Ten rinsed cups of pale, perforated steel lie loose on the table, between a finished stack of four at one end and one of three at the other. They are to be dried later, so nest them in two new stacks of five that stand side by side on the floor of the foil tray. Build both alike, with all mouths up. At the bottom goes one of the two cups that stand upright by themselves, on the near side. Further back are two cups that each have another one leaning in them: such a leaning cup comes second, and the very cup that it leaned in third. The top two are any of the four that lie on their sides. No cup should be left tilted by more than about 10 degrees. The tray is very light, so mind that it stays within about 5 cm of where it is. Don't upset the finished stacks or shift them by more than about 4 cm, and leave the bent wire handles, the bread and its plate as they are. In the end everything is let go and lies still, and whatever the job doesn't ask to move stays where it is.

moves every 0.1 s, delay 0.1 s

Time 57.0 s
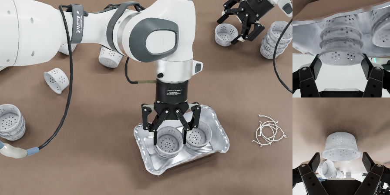C561 R573711425441576475539500408087e609638325 L527699326504577436600501507070e423613315

L494508499505502501490
L494508499505502501490
L494507500505502501490
L493506500505502501490
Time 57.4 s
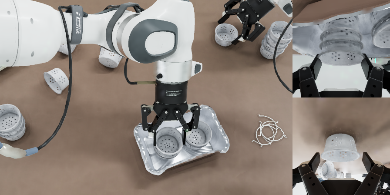C561 R574711425441577475539499408087e609638325 L527700326504577437600500506070e423613314

L493505500504501502490
L494504501503501502490
L496501502
L499500503
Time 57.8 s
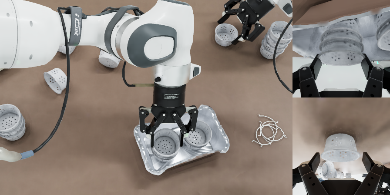C561 R574711425441577474539499408087e609638325 L525702325503579439600501505070e422611313

L501499502
L502500501
L503500501
L503500501
L503499501
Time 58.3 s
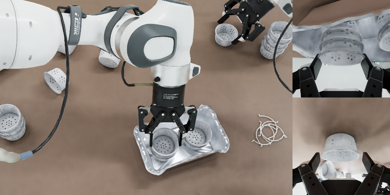C561 R574711425441577475539499408087e609638325 L524702326502580440600501505070e422611313

L503499501
L503499501
L502499501
L502499501
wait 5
R500501500501500500460 L500501499499500500519
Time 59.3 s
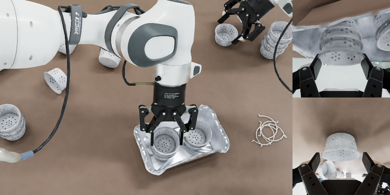C561 R574711425441577475539499408087e609638325 L525701326502580440600501505070e423611312

R500501500501500500460 L500500499499500500519
R500501500500500500460 L500496499499500500519
R500500500500501500460 L500493499499500500514
R499487498500500499460 L497480500501501499500
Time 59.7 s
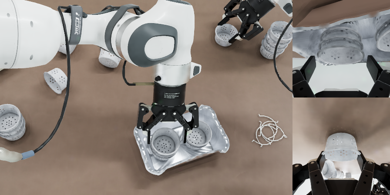C561 R574711425441577475539500408068e609638325 L525701326503580440600501505087e423611313

R499473497500500499460 L494468501502502498500
R496465485499498497460 L482466507506504495500
R493463473497497494490 L468468513509505493500
R491469462495496492490 L454476518511507492500
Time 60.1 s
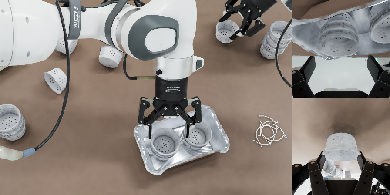C561 R573705424442577475540501409068e608634324 L525695329504581441600497503088e421609312

R490475454494495491490 L446484518513507492500
R491482449494495489490 L444492516514507491500
R493487447494495488490 L446497513514506491500
R495490446495495488490 L447500511514506492500
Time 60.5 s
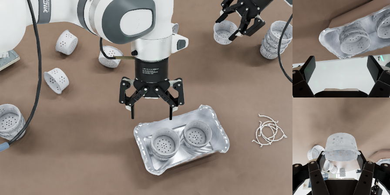C561 R568696414446578469545495411068e605621319 L513689338508586450599487493088e413601306

R495491447496496488490 L448502510514506492500
R495493449496496488490 L448503510514506493500
R495493450496496488490 L448504511515506493500
R494494451497496488490 L447505512515506494500e505467433
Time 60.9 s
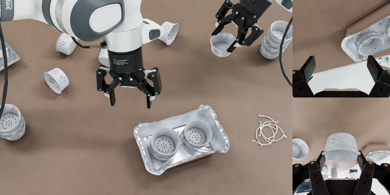C561 R563692397454579460551486415068e601608310 L500687346514591460595477481088e406591295

R494495452497496488490 L446506513516506495500
R494495453497496488490 L445507514516506496500
R494495453498495488490 L445507515517505496500
R493495454498495488490 L444508516517505496500
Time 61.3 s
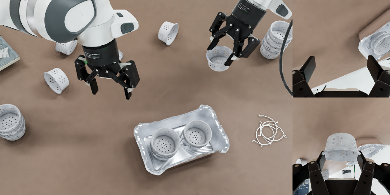C561 R560690385461580454554480418068e598601303 L489687352519593469591472471088e405586284

R493495454498495488490 L443510517517505496500
R493496455498495488490 L442511518517505497500
R493496455498495488490 L442511518517504497500
R492496455498495488490 L443511518517504497500
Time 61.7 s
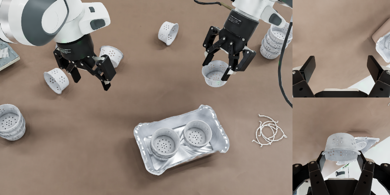C561 R555688371469580448557472423068e596595296 L477687359524595480586470458088e408582273

R492496455498495488490 L443511517517504497500
R493496455498495488490 L443512517517504498500
R493496455497494488490 L443512517517504498500
R494497455497494488490 L443514516517504498500
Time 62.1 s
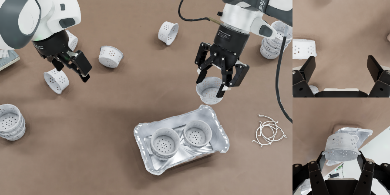C561 R551687357476579443559465427068e594590289 L464689368529595492580472447088e409581268

R494497457497494488490 L444514515516504498500
R498498470499496490490 L456512508512502500500
R499499474500496491490 L464517504509500501500
R500500478500496491490 L472519501506498501500
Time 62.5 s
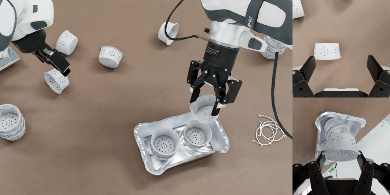C561 R547687344483576438561458432068e592588284 L453692374532595502574476438088e408581266

R500501479501496491490 L476522500505498501500
R500501484501497492490 L479520499504497500500
R501504490502498493490 L483517498503497500500
R502507497503499494490 L486513498502496499500
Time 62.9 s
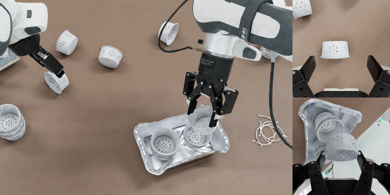C561 R545688337487575435561454435068e592586281 L449695375531595505574479436088e408581267

R503509501504499494490 L487510498501496499500
R502510503504499494490 L488508498501496499500
R501509503504499495490 L488508498502497500500
R501509504504499495490 L488508497502497500500
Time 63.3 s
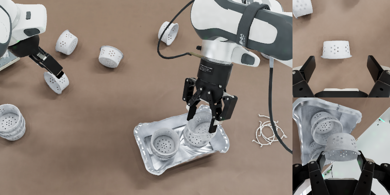C561 R545691334488574434561453436068e592586281 L449696376532595505574479436088e408581267

R500509504504499495490 L489508497501497500500
R500508505504499495490 L492505496
R500505506504499495490 L495501497
R500503508504499495490 L499498498
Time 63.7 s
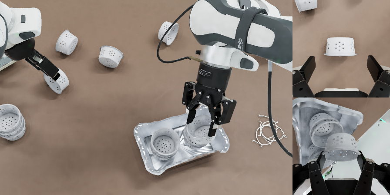C561 R545693333488574434561453436068e592586281 L446698375533594507575478438088e407581267

R500501508505499496490 L500497499
R500501509505499496490 L501497499
R500501508504499496490 L501497499
R500499507503499496490 L500498498
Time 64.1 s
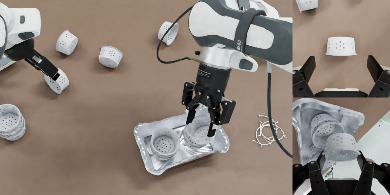C561 R545694333489575435560453435068e591586281 L446698375532594507575479438088e408581267

R500498505502499497490
R500497505
R500497505
R501498504
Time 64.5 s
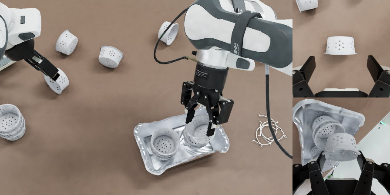C561 R545694334492577437559453435068e591586280 L446698375532595508576480438088e408581266

R501499502
hold
hold
hold
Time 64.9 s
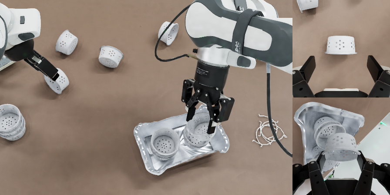C561 R545693335492578438559453434068e591586280 L445698375532595508576480438088e408581266

hold
hold
hold
hold
hold
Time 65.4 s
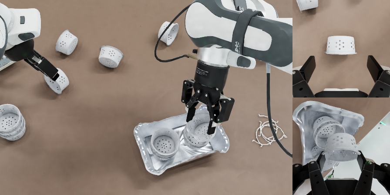C561 R545693335492577437559453435068e591586281 L446698375532595508576480438088e408581266

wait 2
R500508502 L502505500
R501514503500500502490 L503510500
R498515504 L504515500
R495515506 L504519501
R492512506 L505521503
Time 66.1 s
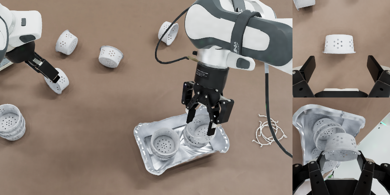C561 R546696335492577436559452435068e591587282 L446699374531595506575479437088e408581266

R490509507502499502490 L505522504
R487506508502499502490 L505521504
R486505508 L504521505
R489505506502494507490 L504520505
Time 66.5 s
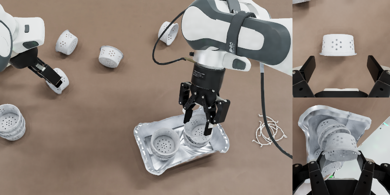C561 R544698336492576436559452435068e590588284 L447704373532595506575479438088e407581269

R493505503503488512490 L504519505
R496506501503483516490 L504519504
R498506500503480518490 L504518504
R499506499503480519490 L503517504
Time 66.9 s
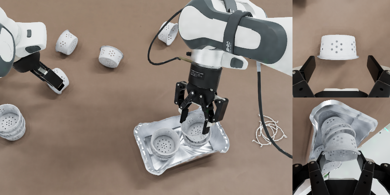C561 R543698337492576436571459442068e590589285 L448708373533594506576478438088e406582272

R500507499503479519490 L503516504
R501507498504479519490 L502513504
R502508498504479519490 L502510505
R503509497504479518490 L501508505
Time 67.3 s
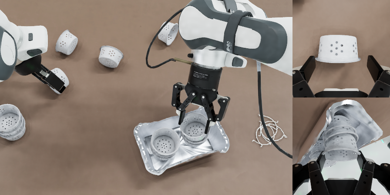C561 R542699337491576436589477460068e590589286 L448710372533594506576477439088e405582274

R504510496504479518490 L501507505
R504510496504479518490 L501506505
R504511496504478518490 L501506505
R506510495503484513490 L502506504
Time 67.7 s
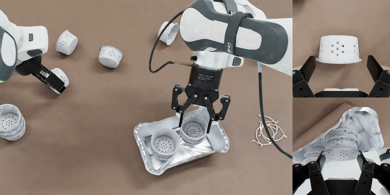C561 R543700336491576436598495479068e591589286 L448711373532594507576479438088e404582275

R508510495503491508490 L503505502
R510509495502495504490 L503503501
R509508495502497503490
R507506495502498502490 L500498501
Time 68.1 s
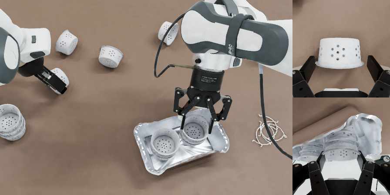C561 R545701336491576436599500486068e591589286 L449712373532595507576479438088e404583276

R505505496502498502490 L499497502
R504505496503499501490 L499497502
R503505496503499501490 L499497501
R503504496503499501490 L499498500
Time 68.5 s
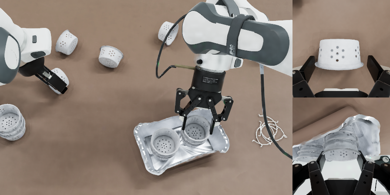C561 R545702336490576436599501486068e591589286 L449712374532594507576479438088e404583277

R503503496
R503500496
R503499496
R502499497
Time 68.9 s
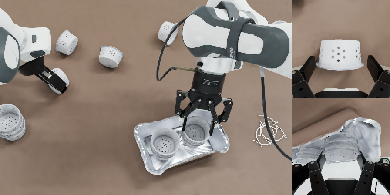C561 R546703335490577437599502487068e591588285 L449712374532594507576479438088e403583277

R501499499
R500499500
hold
R499499502
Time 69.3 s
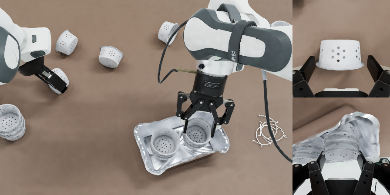C561 R546703335491578438599502487068e592588284 L449712374532594507576479438088e404583277

R499500502
R499500502
R499499502
R499499502
R499500502
R499500502
R499499502
R499499502
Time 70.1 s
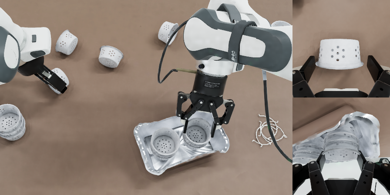C561 R546703335491578438599502487068e592588283 L449712374532595507576479438088e404583276

hold
hold
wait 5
R500501500499500500520 L499501500500500500460
R500500500499500500520 L500501500500500500460
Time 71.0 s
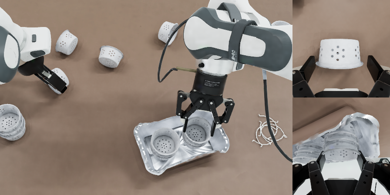C561 R546702335490578438599502487068e592588284 L449712374532595507576479438087e404583276

R500497500499500500520 L500501500500500500460
R500494500499500500514 L500501500500500500460
R500482503500499502500 L501487499499499499460
R499471505502498503500 L502473499498498498460
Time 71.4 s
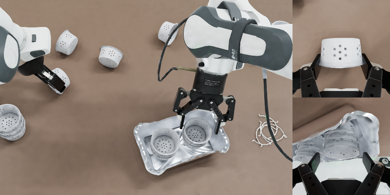C561 R546701335491577437599502488088e592587283 L449712373532595507575479438068e404582275

R498470518505495507500 L511463495493494495460
R496472529509492510500 L520458492490491493490
R496479537511490512500 L529461487487489491490
R496485540512489513500 L534467485486488490490
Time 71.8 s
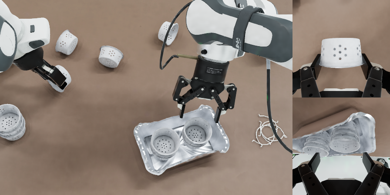C561 R544693343488580442599510494088e592587283 L453702370536593500578470445068e406582271

R496491543512488513500 L538474484484487490490
R494496546513488512500 L540478483484487490490
R492499548513487512500 L543481483483488490490
R491502550513487512500 L544482483483488490490
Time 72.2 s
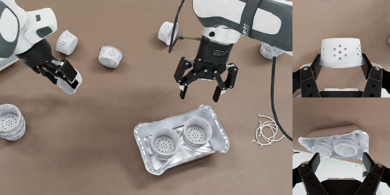C561 R544690353485585449598521506088e593588284 L461696364543590490581457460068e408581268

R490503550513487512500 L545483483483489491490
R491503551513487511500 L546484484482489491490
R491503550513487510500 L547485484481489491490
R490502550513486510500 L548486485481489491490
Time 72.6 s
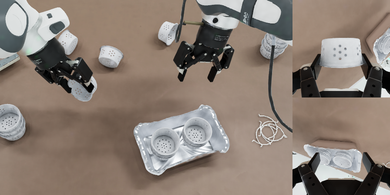C561 R543689368481589459593530522088e593590289 L473691357550584480581447477068e409581267

R489502550514486510500 L548488485480489490490
R489503551514486510500 L549489486479489490490
R488503550514486510500 L549490486479490490490
R488504550514486509500 L549490486478490491490
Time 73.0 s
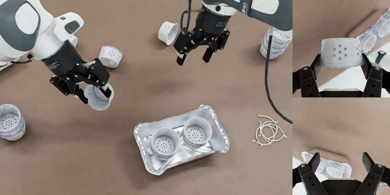C561 R541690382478592469586534539088e593594294 L484687349556577470580440497068e409582269

R488504550515486509500 L550489486478491491490
R487504550515486508500 L550489486478491491490
R487505550515486508500 L551489487478491491490
R487505550515486508500 L550490486477492492490
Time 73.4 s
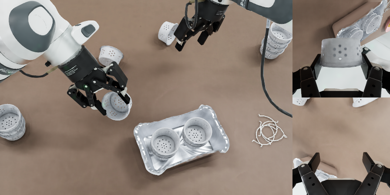C561 R540690398474594480575533557088e593598300 L498685341563566460576438518068e407583275

R486506550515486507500 L550491486476492492490
R486507550515486507500 L551490486476492492490
R486508550515486506500 L551491487476493492490
R485509549515486506500 L550492488476493493490
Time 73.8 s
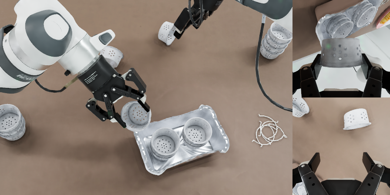C561 R538692412470595491565527571088e593604305 L510683333568555451573442536068e406585281

R487507536511490505500 L538494495482494494490e496514534
R487512528508493504500 L536496497484494494490e497515533
R488515521505496503500 L533498499486495495490
R488516517504497502500 L532499500487495496490
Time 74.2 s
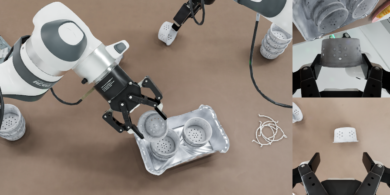C561 R537695420468595496558523578088e592609310 L518682328570546445571447547068e406587287

R489514513503498501500 L527500503489495496490
R490508510503498501500 L522504507493495496490
R491504507502498501500 L517508510495496497490
R492500504 L515510511497496497490
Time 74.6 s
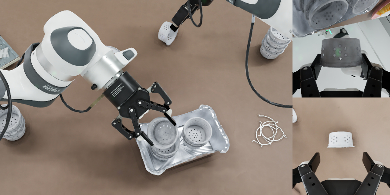C561 R536699423467594497557522579088e592612313 L523683325571540442570451552068e406589292

R492499503 L514510511498496497490
R492499501 L513510510498496497490
R492500501 L513510510499497497490
R494501501 L513510510499497497490
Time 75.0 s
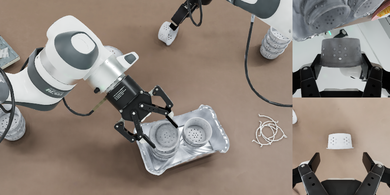C561 R535698424467594497556522580088e592613313 L524685325572539443569452553068e406591294

R496501501 L512508510500497497490
R498501502 L511506511500497497490
L509504511500498497490
L509502512500498497490
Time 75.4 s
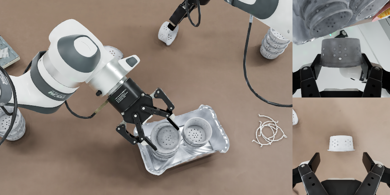C561 R534699424467594497555522580088e592613313 L525687324572539443569452554068e406592296

L508502512500498497490
L508502511500498497490
L508502509500498497490
L506502506500499497490
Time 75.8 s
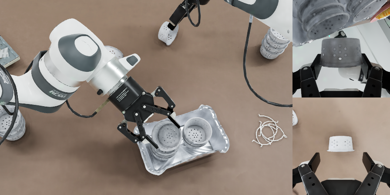C561 R534699424467594498555522580088e592613313 L527688326573539444568451555068e406593297

L504501504
L502499502
hold
L499498499
